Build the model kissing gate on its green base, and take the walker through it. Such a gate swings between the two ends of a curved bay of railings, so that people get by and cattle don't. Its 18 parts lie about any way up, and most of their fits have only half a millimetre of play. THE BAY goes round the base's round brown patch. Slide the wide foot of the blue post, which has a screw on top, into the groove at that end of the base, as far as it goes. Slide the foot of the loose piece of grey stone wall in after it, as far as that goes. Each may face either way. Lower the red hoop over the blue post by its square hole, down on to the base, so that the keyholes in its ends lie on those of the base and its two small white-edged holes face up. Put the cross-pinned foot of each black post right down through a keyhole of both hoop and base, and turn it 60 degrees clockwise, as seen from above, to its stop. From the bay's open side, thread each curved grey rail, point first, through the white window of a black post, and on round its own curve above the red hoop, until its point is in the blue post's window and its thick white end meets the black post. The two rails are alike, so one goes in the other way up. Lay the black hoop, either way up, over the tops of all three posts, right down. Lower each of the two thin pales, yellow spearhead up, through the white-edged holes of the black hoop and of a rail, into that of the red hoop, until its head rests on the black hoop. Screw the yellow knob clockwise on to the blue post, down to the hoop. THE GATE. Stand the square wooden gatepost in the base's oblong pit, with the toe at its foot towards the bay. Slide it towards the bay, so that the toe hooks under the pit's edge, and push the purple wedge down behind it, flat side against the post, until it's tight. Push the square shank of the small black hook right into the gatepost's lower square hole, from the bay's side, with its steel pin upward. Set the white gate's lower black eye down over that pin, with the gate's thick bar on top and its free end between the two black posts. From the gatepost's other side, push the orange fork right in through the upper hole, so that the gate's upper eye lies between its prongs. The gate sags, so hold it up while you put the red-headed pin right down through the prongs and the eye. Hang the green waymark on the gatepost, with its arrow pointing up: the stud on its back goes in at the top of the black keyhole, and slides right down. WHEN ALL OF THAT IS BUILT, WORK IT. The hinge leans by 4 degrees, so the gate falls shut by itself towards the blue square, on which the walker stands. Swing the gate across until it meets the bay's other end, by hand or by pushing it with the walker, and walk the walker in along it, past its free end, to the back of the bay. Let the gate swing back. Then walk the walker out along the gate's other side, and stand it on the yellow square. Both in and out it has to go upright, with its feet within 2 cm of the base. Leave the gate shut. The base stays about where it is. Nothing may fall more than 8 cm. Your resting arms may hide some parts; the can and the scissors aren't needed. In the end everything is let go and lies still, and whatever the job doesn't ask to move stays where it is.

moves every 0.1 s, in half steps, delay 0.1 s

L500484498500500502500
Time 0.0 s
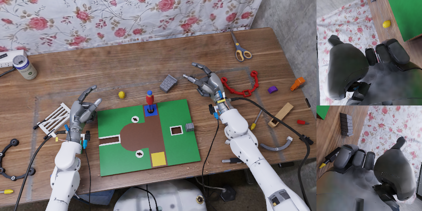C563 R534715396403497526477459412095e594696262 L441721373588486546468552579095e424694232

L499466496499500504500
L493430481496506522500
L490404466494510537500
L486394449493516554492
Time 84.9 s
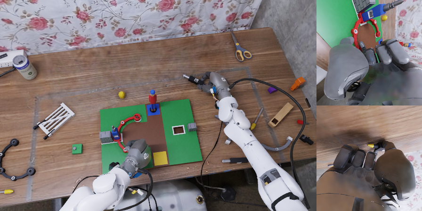C563 R551755411457586528448501415019e589690276 L472744321446571545562498578022e403680220

R504506499
R504504499
R504504499
R504504499
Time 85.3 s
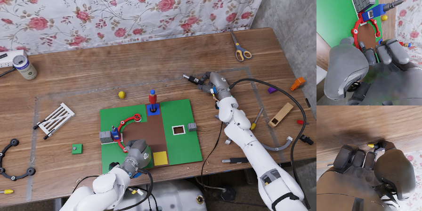C563 R551755411457586528448502415019e589690276 L472744321446571545562498578022e403680220

R504504499
R504504499
R504504499
R504504499
R502504498
R502502498
R502502498
R502502498
R502502498
R502502498
R502488498 L498488500501498494500
R502474498 L496474501500494488500
R498452500 L489458506495482469500
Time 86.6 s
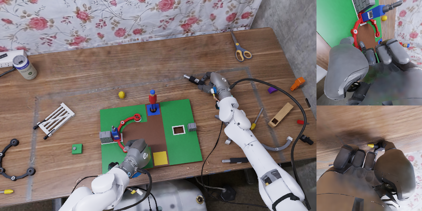C563 R552755410457586527447501415019e590690276 L472742321447573544561497579022e402678219

R489432504502496500490 L482450511492474450500
R477400504504484503490 L468448519493468444500
R471380501506476503490 L464454520494466442500
R461360493506466501490 L464462518492464442500
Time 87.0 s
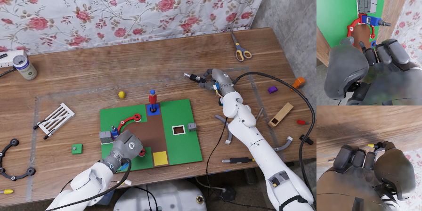C563 R552747409457587523450498413019e595690274 L471734322468589532545484588022e397673215

R446350483506456499490 L461466516491464444500
R435346477509448495490 L461468516491464444500
R430350472511446494490 L461470516490464441500
R417362464515446492490 L463470516490464439500
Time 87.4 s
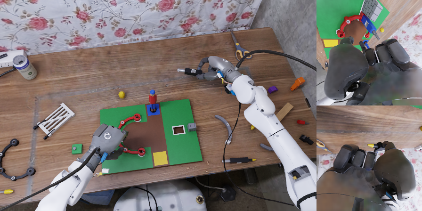C563 R542720403453588508481499402019e606680277 L465724326508597521509479597022e397670206

R408374456520446491490 L463470516492466442500
R396392446525446486490 L463472514490466441500
R390402441527446484490 L465472514490464441500
R381424433534444477490 L465472512490464439500
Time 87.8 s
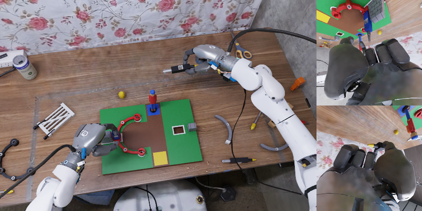C563 R525699393459591503518511402019e609672283 L460717329546587520478489597022e402675197

R381440433539444472490 L467472513490466439500
R384466432540446466490 L467474513490466441500
R389482435541450462490 L469472513490464441500
R401502439542456454490 L472472511490466439500
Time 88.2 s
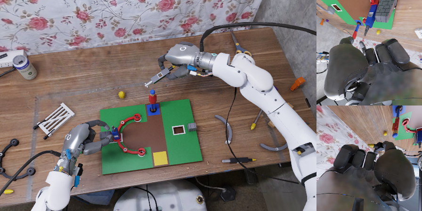C563 R507692383475596513551524417019e606667290 L455711331571565527457509590022e411683191

R408512442543462450490 L476470510492468440500
R416524445543470446490 L476478508492472452500e549524484
R420532448544476444490 L483482507492476460500e540518489
R425546449544482444490 L489486504494484473500
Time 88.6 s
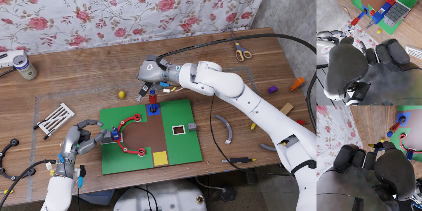C563 R491698374510590542578519440019e596665297 L450705334584531543447538576022e424690186

R431554450544488444490 L494492501497490483500
R443566454539494452490 L494496501499494492500
R448574459536496457490
R465572468525498470490
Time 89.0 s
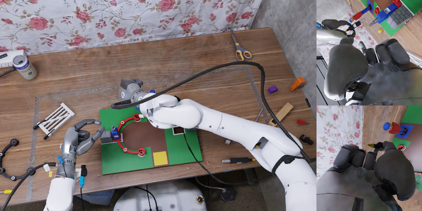C563 R481709368539564566584505446019e581669300 L449703334585523548447545572022e428692186

R474566473515498480490
R488546486508500489490
R490532488
R491512494
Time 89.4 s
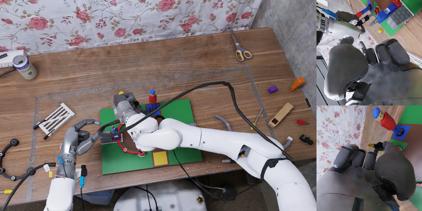C563 R478721365547552571583500445019e573674298 L449704334585523548447545572022e428692186

R493500495
R491494494
R491494494
R490494496
R490494496
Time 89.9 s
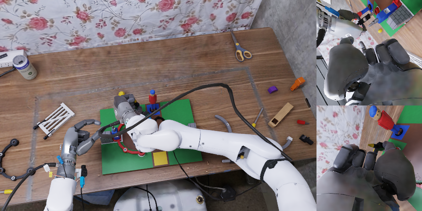C563 R478723365547552571583500445019e573674298 L449704334584523548447545571022e428692186

R492494497
R494494497
R496496499
hold
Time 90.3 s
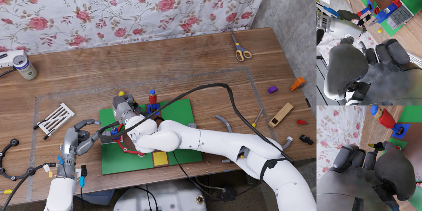C563 R477722364547552572584500446019e573674298 L449704334584523548447545571022e428692186

hold
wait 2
R502506500502498500490
R502512498502494500490
R507516497502494500490
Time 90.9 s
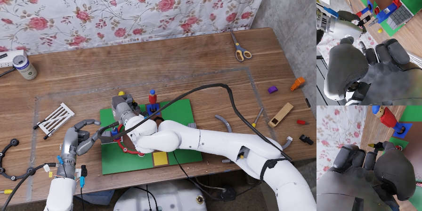C563 R476722364545551573585501447019e573674298 L449704334584523548447546571022e428692186

R507516497
R505512497
R502506498
R504504501
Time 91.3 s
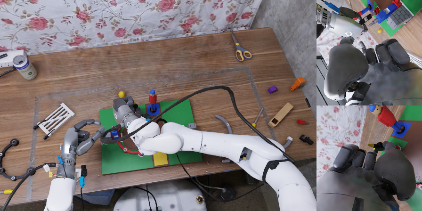C563 R476724364543550575586501449019e575675297 L449704334584523548447546571022e428692186

R504502501
R504502501
R504502501
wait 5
R502502500
R504504501500500502490
R504508501
R502510500
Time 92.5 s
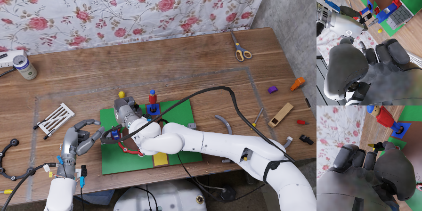C563 R477725364543551575586502449019e575675297 L449704334584523548447546571022e428692186

R500512500
R500514500
R500514498
R500514500
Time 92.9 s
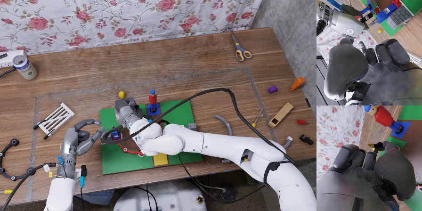C563 R477727364543551575586502449019e576676296 L449704334584523548447546571022e428692186

R500512500
R500512500
R500508500
hold
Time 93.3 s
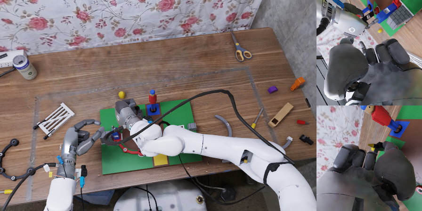C563 R478729364543551574586502449019e576677296 L449704334584523548447546571022e428692186

hold
hold
R498506500
R498512500
R498518500
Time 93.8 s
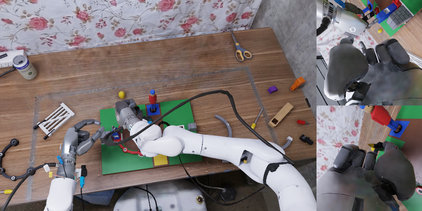C563 R478730364543551575586502449019e575677295 L449704334584523548447546571022e428692186

R500522498
R501526494
R501530492
R504530490495498495490
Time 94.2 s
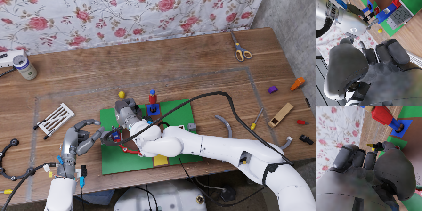C563 R477730366543550575586504449017e575677295 L449704334584523548447546571022e428692186

R504528487495498495490
R506528487494500497490
R506528487494500497490
R506528487494498497490
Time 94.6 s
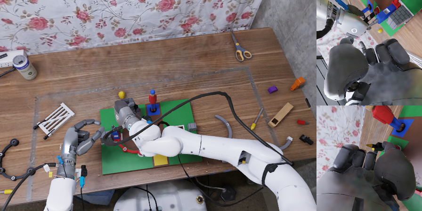C563 R476730366543550576586504449017e574677295 L449704334584523548447546571022e428692186

R506528487495498495490
R506528487495498495490
R507528485494500497490
R507528485494500497490
R506528487494500497490
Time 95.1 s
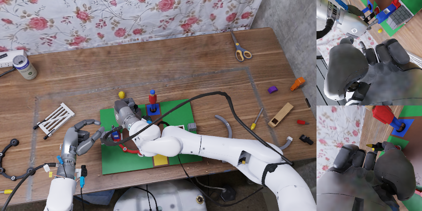C563 R476730366543550576586504449017e574677295 L449704334584523548447546571022e428692186

R506528487495498495490
R507528485495498495490
R507528485494500497490
R506524487494500497490
R506522489495498495490
R505516493495498495490
R503512494494500497490
R503508494
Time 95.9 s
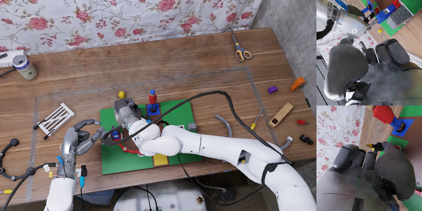C563 R476730366543550575586503449017e574677295 L449704334584523548447546571022e428692186

R505506497
R505506497
R503508496
R503508496
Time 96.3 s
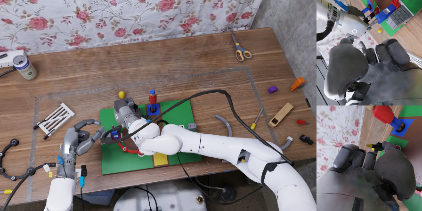C563 R476730366543551575586503449017e574677296 L449704334584523548447546571022e428692186

R505508497
R503506496
R503506496
R503506496
R502506498
R502506498
R502506498
R502506498
R502506498
R502506498
R502506498
R505504495504498503490
R507502493509498506490
R510500489514496511490
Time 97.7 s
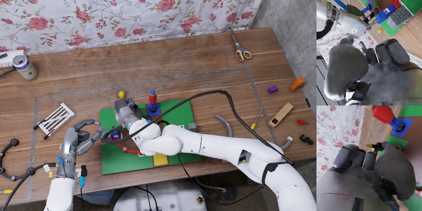C563 R476730365542550576586504450017e575677295 L449704334584523548447546571022e428692186

R510496489516496513490
R505490493509498508490
R500482498
R500476502
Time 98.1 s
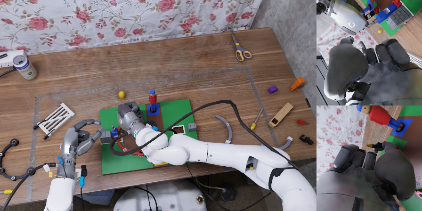C563 R478730364538547580587512452017e580680292 L449704334584523548447546571022e428692186

R497472504
R495472505
R495470507506498503490
R495474507506498503490
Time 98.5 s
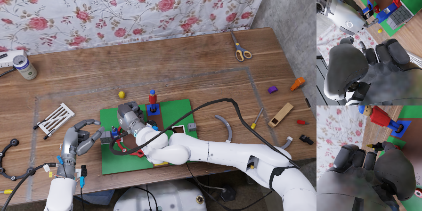C563 R479729363538547580587511452017e581679293 L449704334584523548447546571022e428692186

R495480507
R495482507
R495482507
R497486508
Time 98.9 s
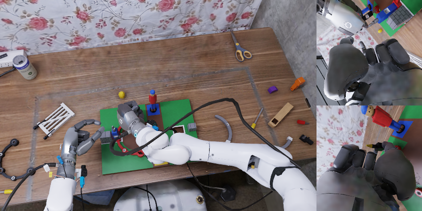C563 R478727363537546580587512453017e581679293 L449704334584523548447546571022e428692186

R497490506
R499494504
R500496502
hold
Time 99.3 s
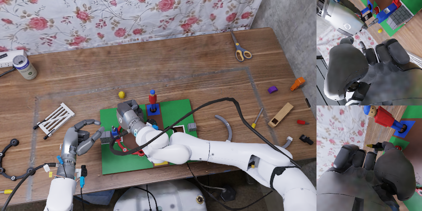C563 R478726363537546581587513453017e581678293 L449704334584523548447546571022e428692186

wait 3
R500498500
R500496502
R500496502498500500490
R500498500
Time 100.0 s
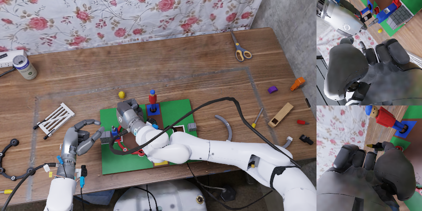C563 R478725364537546581587513453017e581678293 L449704334584523548447546571022e428692186

hold
R499502496
R499504496
R499504496
R499502496
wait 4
R500502498
R498502498
R499504496502498500490
R499504496
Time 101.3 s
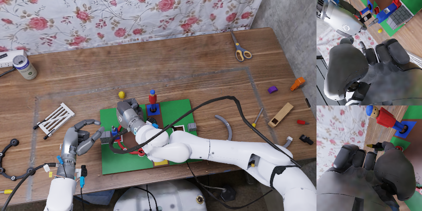C563 R478725364537546581587513453017e581678293 L449704334584523548447546571022e428692186

R499504496
hold
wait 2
R502502500502502498490
R502504500
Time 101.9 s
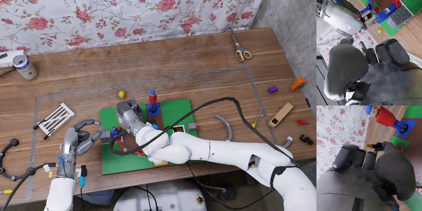C563 R478725363537545581587513453017e581678293 L449704334584523548447546571022e428692186

R500512500
R500512500
R500514500
R500516500
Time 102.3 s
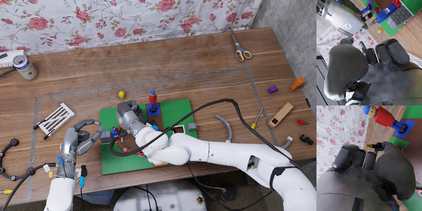C563 R478727363537545581587513453017e581679293 L449704334584523548447546571022e428692186

R500514500
R500512500
R500506500
hold
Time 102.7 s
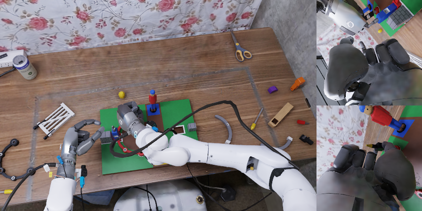C563 R478729363537545581587513453017e581680292 L449704334584523548447546571022e428692186

hold
hold
R500506502
R500512502
R500518500
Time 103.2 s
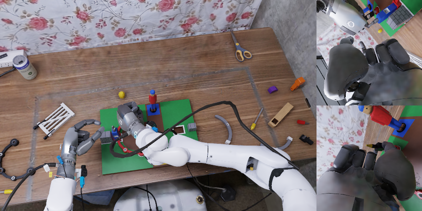C563 R478730364537545581587513453017e580680292 L449704334584523548447546571022e428692186

R500522500
R502524498
R505528495
R505528493
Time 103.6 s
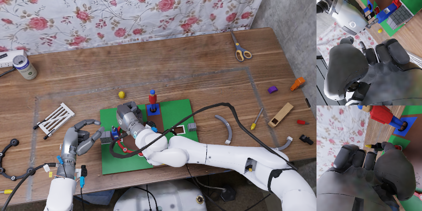C563 R477730365537544582587515453015e580681291 L449704334584523548447546571022e428692186

R508526491494500497490
R508526491494500497490
R508526491495500495490
R508526491495500495490
R508526491494500497490
R508526491
R508526491494500497490
R508526489494500497490
R508526489494500497490
R508526491494500497490
R508526489494500497490
R508526489494500497490
R508522491494500497490
R505520493494500497490
R505514495
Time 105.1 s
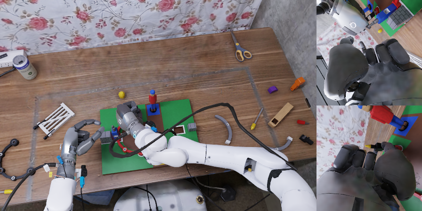C563 R477730365537544582587516453014e579681291 L449704334584523548447546571022e428692186

R503510494
R503508496
R503506496
R503506496
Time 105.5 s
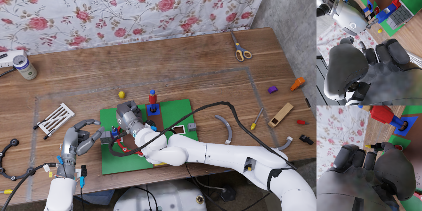C563 R477730365537545581587514453014e579680292 L449704334584523548447546571022e428692186

R503506496
R503506496
R503506496
R502506498
R502506498
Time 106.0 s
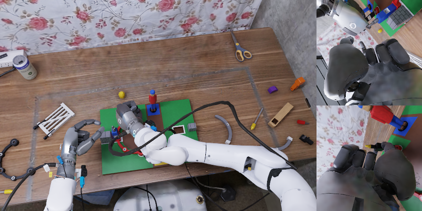C563 R477730365537545581587514452014e579680291 L449704334584523548447546571022e428692186

R502506498
R502506498
R500506498
R500504498
R502504498
R502506498
R500504498
R500504498
R502504498
R505502497504498503490
R505500495509498506490
R507498493513498508490
R509494493512498510490
R507486497509498508490
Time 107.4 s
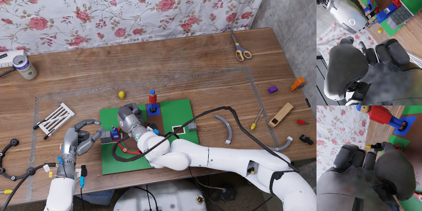C563 R477731364535542583587519454014e581682290 L449704334584523548447546571022e428692186

R502480500
R499474504
R499470506
R497470508
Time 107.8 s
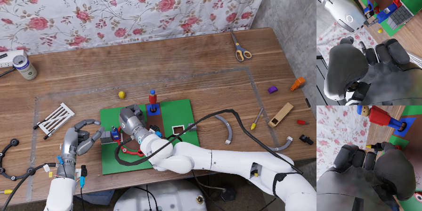C563 R479730362534541585587521455014e584682288 L449704334584523548447546571022e428692186

R496470510
R496474510
R497478508
R497482508
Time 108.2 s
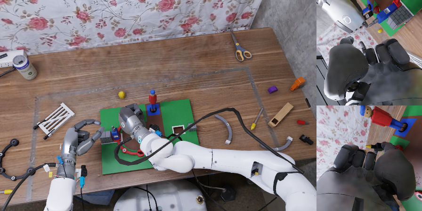C563 R479728362533541585587521455014e584682289 L449704334584523548447546571022e428692186

R496482510
R496482510
R496482510
R497486508
R499492504
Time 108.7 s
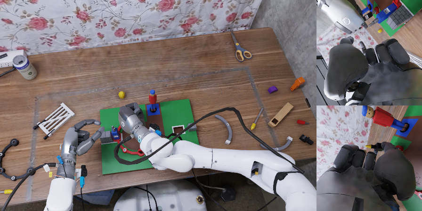C563 R478727363533541585587522455014e584682289 L449704334584523548447546571022e428692186

R500494502
R500496502
hold
hold
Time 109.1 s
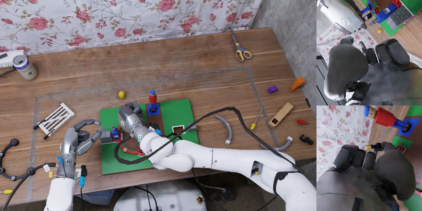C563 R478726363533540585587523456014e584681289 L449704334584523548447546571022e428692186

hold
R502500500498500500490
R502500500496500499490
R500498502
R500496502496500499490
hold
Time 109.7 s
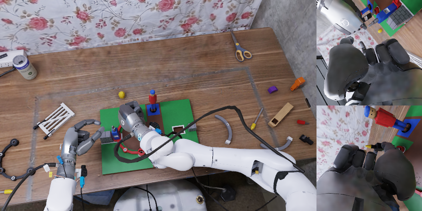C563 R478726363533542585587522455014e584681290 L449704334584523548447546571022e428692186

hold
hold
hold
hold
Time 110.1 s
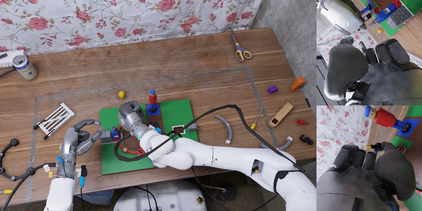C563 R478725364533542584587522455014e584681290 L449704334584523548447546571022e428692186

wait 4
R498500498
R498500498502502498490
hold
R495504495
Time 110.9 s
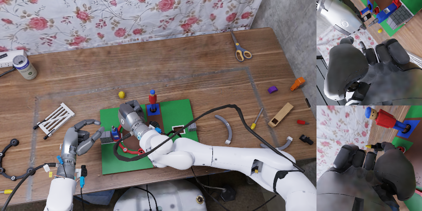C563 R479725364534542584586521454014e584681290 L449704334584523548447546571022e428692186

R499504496
hold
hold
hold
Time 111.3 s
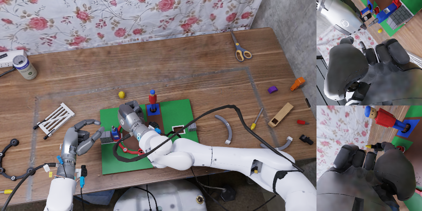C563 R478725363534542584586521454014e584681290 L449704334584523548447546571022e428692186

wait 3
R498504500
R498506500500498502490
R500512500
R504514501
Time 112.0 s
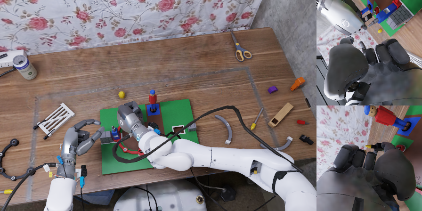C563 R477726363533542585587522455014e583681290 L449704334584523548447546571023e428692186

R504518501
R504522499
R507524497
R507528495
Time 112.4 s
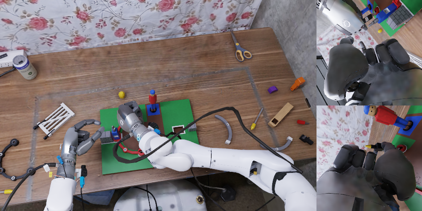C563 R477726364532541585586524455014e583682289 L449704334584523548447546571023e428692186

R507528495
R507526493495500495490
R508526491495500495490
R508526491495500495490
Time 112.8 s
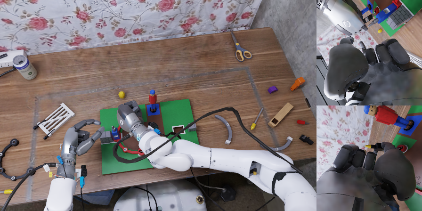C563 R477726364532541585586525456014e583682289 L449704334584523548447546571023e428692186

R508526491494500497490
R508526491494500497490
R508526491495500495490
R508526491495500495490
R507526493
R507526493
R510526491
R510526491
R508526491
R507524493
R505520493
R505516495
R505512497
R503508496
